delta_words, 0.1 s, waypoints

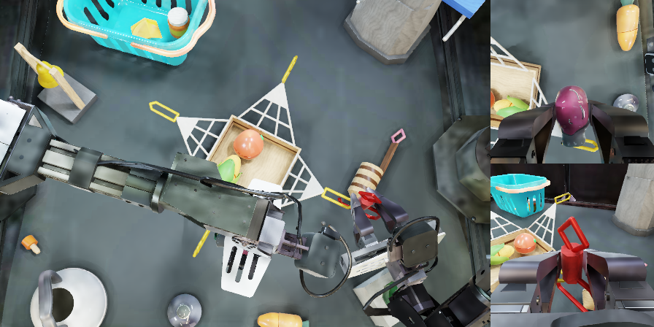R 187 710 155, -32 23 92, 94 1 33, 18. L 4 710 90, 0 100 0, -27 0 -96, 28. Camera 848, 0 96 29, 100 0 0

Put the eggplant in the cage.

R right 0 tipaway 0 close 18 L right 9 up 16 away 38 ccw 19 tipright 1 close 28
